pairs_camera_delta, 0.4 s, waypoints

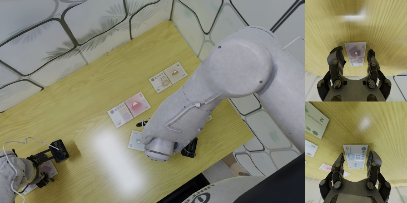R 19 159 885, 0 23 97, -22 95 -23, 71. L -378 245 862, 0 24 97, 53 82 -21, 67. Camera 912, 0 -23 -97

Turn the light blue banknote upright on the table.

R: position x=+0 y=+1 z=+3 rotation rx=+0.0 ry=-0.1 rz=+0.1 grip=+1 | L: position x=+0 y=-2 z=-10 rotation rx=+0.0 ry=+0.0 rz=-0.1 grip=+1
